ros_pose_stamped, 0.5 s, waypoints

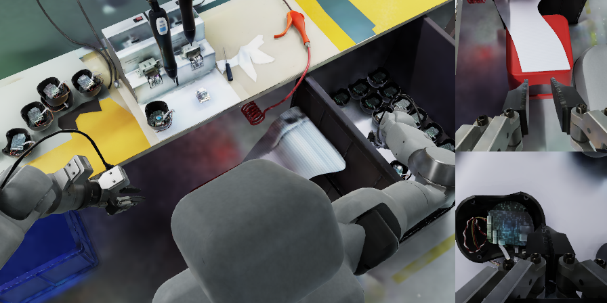R 297 -759 -306, 17 -22 -96, -80 -60 0, 4. L 356 76 152, 1 -57 -82, -100 -1 0, 21. Camera -74 93 1089, 40 -24 -88, -51 -86 0
right_pose: {position: {x: 0.2971, y: -0.7594, z: -0.3060}, orientation: {x: 0.887, y: -0.441, z: 0.124, w: 0.061}}
right_gripper: {position: 0.0036}
left_pose: {position: {x: 0.3563, y: 0.0758, z: 0.1522}, orientation: {x: 0.676, y: -0.673, z: 0.214, w: 0.210}}
left_gripper: {position: 0.0208}

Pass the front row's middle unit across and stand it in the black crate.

right_pose: {position: {x: 0.2945, y: -0.7635, z: -0.3192}, orientation: {x: 0.888, y: -0.438, z: 0.121, w: 0.065}}
right_gripper: {position: 0.0000}
left_pose: {position: {x: 0.3564, y: 0.0757, z: 0.1524}, orientation: {x: 0.676, y: -0.673, z: 0.214, w: 0.209}}
left_gripper: {position: 0.0216}
